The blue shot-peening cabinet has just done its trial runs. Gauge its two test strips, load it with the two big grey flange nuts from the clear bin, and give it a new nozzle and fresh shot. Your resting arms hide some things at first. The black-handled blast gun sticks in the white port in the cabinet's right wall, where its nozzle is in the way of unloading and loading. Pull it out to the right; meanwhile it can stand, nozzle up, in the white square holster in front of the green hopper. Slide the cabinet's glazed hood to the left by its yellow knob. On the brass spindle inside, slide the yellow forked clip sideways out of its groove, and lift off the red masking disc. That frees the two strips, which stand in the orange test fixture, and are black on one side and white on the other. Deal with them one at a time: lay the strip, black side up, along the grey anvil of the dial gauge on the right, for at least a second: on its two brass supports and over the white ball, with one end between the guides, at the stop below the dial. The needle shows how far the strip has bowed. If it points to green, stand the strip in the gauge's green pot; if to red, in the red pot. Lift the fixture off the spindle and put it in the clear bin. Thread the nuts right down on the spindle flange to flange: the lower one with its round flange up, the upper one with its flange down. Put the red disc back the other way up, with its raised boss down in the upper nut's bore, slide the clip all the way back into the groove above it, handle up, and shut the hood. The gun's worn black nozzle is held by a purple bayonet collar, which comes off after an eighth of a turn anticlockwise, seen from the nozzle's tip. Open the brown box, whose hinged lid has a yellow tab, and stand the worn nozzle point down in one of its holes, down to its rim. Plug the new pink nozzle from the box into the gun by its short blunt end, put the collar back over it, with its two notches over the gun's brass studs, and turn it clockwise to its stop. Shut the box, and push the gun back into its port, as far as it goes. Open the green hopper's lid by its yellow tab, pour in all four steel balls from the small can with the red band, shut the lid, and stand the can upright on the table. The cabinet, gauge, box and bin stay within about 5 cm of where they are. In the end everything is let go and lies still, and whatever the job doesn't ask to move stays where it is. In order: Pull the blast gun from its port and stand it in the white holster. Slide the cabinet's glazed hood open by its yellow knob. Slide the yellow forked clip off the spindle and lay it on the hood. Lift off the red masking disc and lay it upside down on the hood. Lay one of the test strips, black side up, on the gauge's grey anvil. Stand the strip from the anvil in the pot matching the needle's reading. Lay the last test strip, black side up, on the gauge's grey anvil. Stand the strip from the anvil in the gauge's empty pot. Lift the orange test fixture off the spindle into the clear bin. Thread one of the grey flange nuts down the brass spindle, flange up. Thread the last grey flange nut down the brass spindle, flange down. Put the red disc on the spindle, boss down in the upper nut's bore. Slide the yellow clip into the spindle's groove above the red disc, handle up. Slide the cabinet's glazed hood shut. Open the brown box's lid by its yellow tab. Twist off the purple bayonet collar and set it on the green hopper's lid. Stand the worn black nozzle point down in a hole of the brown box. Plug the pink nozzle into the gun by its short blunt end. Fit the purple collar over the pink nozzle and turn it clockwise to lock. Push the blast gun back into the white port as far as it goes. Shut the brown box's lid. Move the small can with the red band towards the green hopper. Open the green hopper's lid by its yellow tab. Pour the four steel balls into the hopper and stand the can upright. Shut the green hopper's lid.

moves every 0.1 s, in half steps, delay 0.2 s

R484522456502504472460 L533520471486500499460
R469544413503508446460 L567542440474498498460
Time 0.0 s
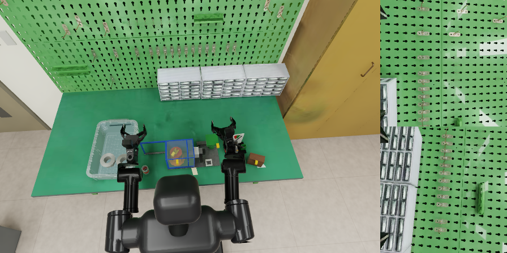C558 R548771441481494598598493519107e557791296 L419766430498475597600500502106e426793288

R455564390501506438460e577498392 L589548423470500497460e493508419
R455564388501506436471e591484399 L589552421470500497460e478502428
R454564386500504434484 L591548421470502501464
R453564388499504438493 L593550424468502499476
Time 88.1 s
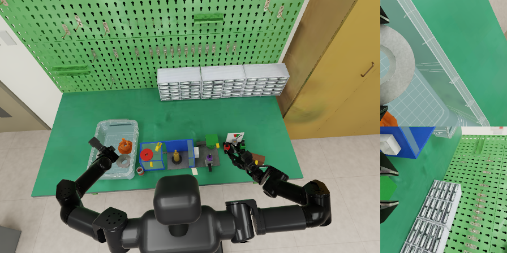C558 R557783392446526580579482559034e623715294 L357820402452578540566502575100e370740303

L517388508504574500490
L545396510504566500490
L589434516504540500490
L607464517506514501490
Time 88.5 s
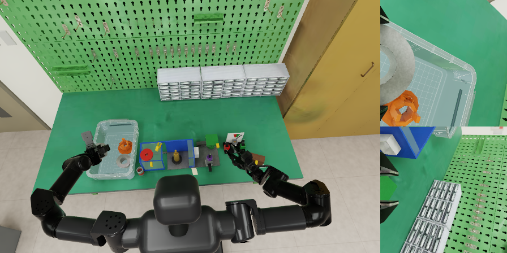C558 R557783392446526580579482559034e623715294 L364800402482578560596501528100e364728293

L635488516504512498490
L632494511502508500490
L632496511502508500490
L634496511502510498490
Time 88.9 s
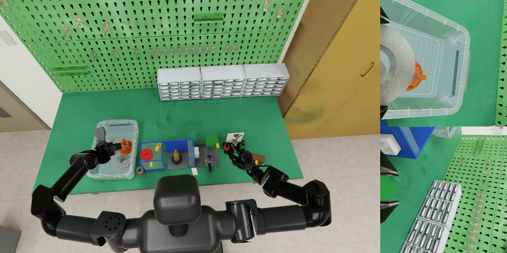C558 R557783392446526580579482559034e623715294 L387796405485577562598501521100e365728296

L632496511502508498490
L632496511502508498490
L634498509502508498490
L632498509502508498490
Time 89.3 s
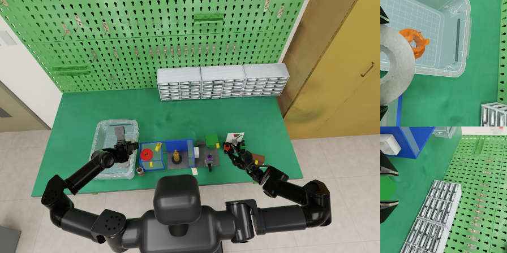C558 R557783392446526580579482559034e623715294 L413796407489577563599501516100e370733306

L632498509500508498490
L630496509500506498490
L630496511502506498490
L630496511502508498490
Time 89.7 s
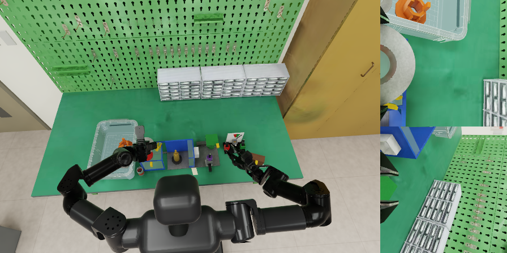C558 R557783392446526580579482559034e623715294 L440796408492577563599501511100e379738319

L630498511502508498490
L627496513502506498490
L605512511
L581528511502504500490
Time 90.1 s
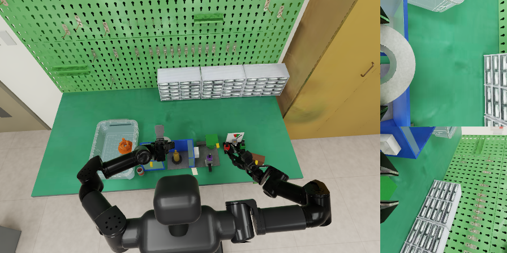C558 R557783392446526580579482559034e623715294 L467797409496577564600501506100e393743331

L538552507
L512564503
L494542501
L498514500
